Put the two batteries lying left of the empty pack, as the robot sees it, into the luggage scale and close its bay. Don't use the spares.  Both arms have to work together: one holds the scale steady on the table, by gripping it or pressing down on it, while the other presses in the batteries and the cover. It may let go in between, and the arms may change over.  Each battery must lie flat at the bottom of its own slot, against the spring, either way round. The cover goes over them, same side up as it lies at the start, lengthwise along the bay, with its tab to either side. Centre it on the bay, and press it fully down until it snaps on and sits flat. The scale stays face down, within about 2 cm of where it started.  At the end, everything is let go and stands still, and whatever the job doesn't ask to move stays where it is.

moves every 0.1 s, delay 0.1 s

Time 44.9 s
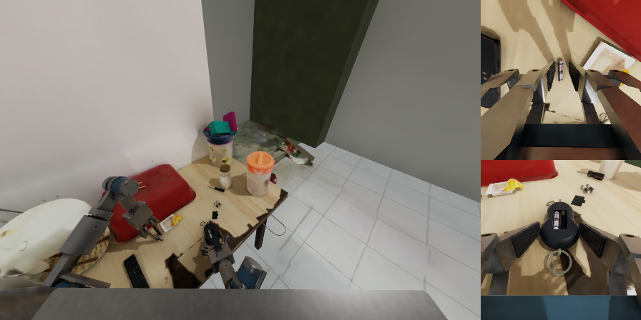C538 R466690346464558573590500544069e569640245 L400692344514599496533499595025e380630276 E500537

hold
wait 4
L500501500
L500501500500499500491
L500500500500499500491
L500500500500500500494
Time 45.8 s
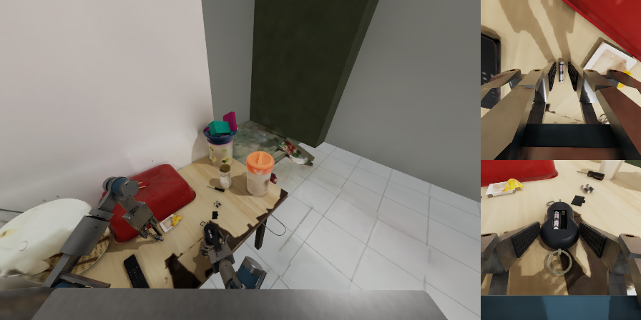C538 R466690346464558573590501544069e569640246 L399692343514599496532500595020e380630276 E500537

hold
hold
hold
L500501501500500500483
L500501501500500500483
L501502498499500500494
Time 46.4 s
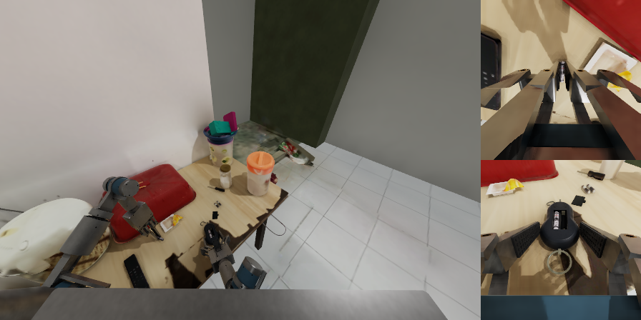C538 R466690346464558573590501544069e569640245 L399692344514599496532499595004e380630276 E500537

hold
L500500500500500500494
L500500500500500500493
L500500500500500500493
L500500500500500500493
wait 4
L501497500
L500493500
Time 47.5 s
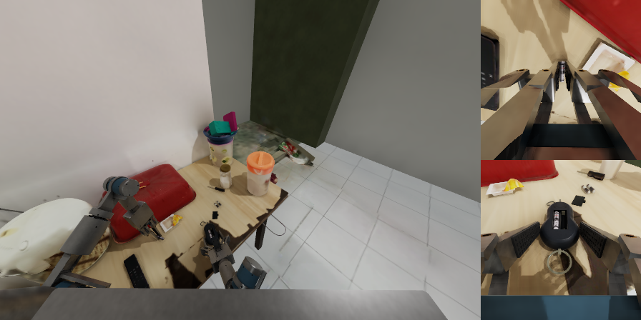C538 R466690346464558573590501544069e569640245 L400692344514599496532499595009e381630276 E500537

L500490501
L501488501
L501488501
L500488501
L500488501
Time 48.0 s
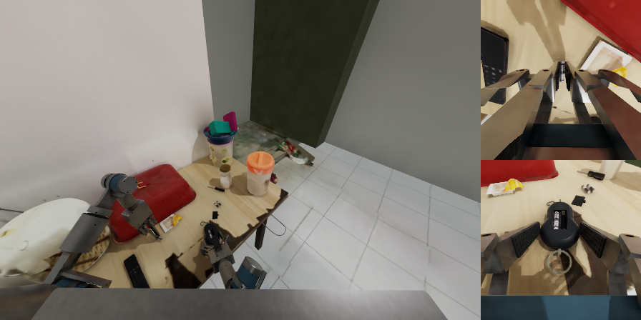C538 R466690346464558573590501544069e569640245 L400688343513599495532501595009e381629278 E500537

L500487500
L500488500
L501488501
L501493501
hold
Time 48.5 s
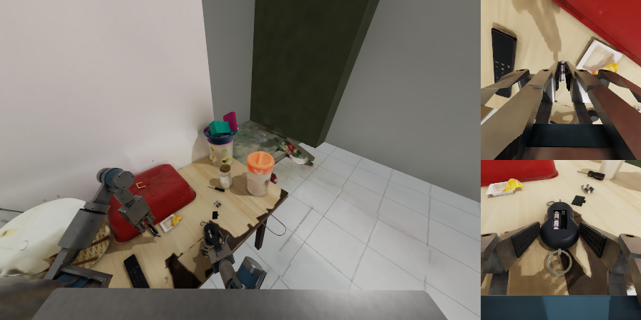C538 R466690346464558573590501544069e569640245 L400681343513599495532501595009e381628280 E500537

hold
hold
L505500502500502500493e501500502
L518502505500506501493e506499506
L535505508501511501493e513498512
L550506510501516501493e519497516
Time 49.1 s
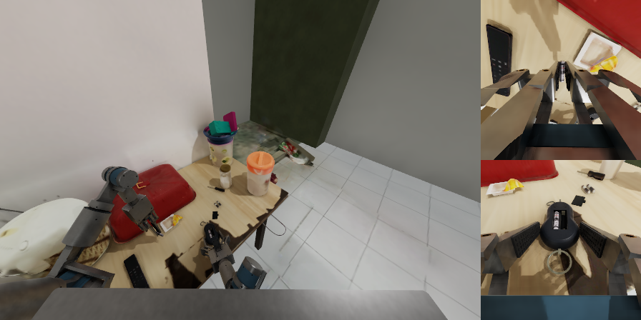C538 R466690346464558573590501544069e569640245 L405681344512599494538501593009e383627283 E500537

L561505511502519502493e524494521
L568503511503522503493e528493523
L570502509504524504493e531490523
L570500508506524505493e532489522
L565498506507523506493e531488520
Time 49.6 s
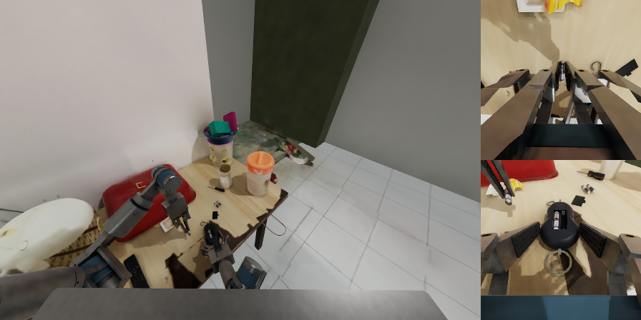C538 R466690346464558573590501544069e569640245 L439684349505600496570500571009e396623293 E500537

L556497503507520505493e528488517
L548497502506518504493e524489513
L535497502505514504493e519491510
L520497501504508503493e512494506
L508499500502503501493e504498502
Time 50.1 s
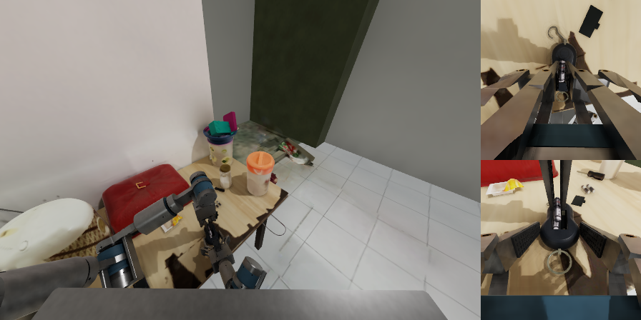C538 R466690346464558573590501544069e569640245 L464683350497600507589500545009e409618300 E500537

L502500500
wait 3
L500501501
L501503502
L501503502
L500502502499499500493
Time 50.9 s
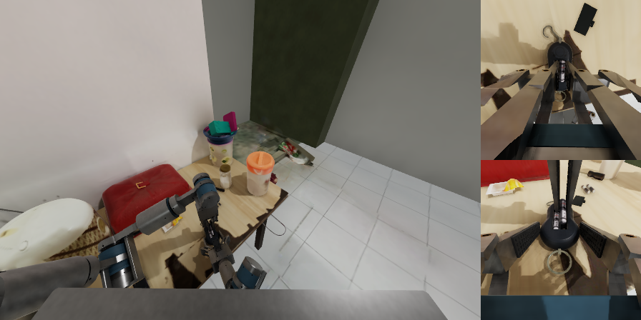C538 R466690346464558573590501544069e569640245 L465683351496600508590500544009e410618301 E500537

L500502502
L501501502e504504496
Le503504496
hold
hold
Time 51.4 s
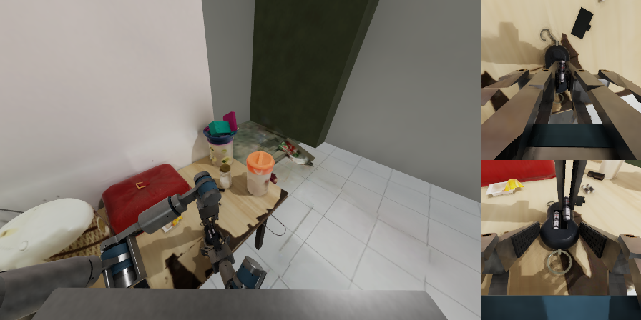C538 R466690346464558573590501544069e569640245 L466683352497600508590500544009e411618301 E500537

hold
L500502499
L499503498
L499503499
L499503499
L499503499
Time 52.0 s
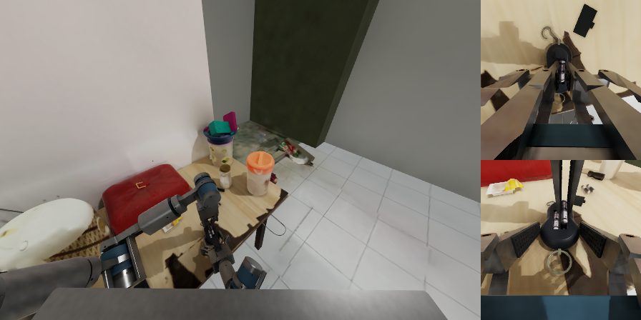C538 R466690346464558573590501544069e569640245 L465684352496600507590500544009e411618300 E500537

L499502499
L499502498
L499503498e501506494
L500503498e502506494
L501503498
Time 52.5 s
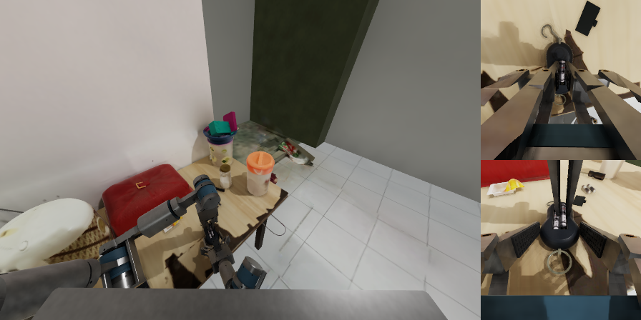C538 R466690345464558573590501544069e569640245 L465686351496600508590500544009e411620299 E500537

L501503499
L501502499
hold
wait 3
L501501498500501499492
L502502497
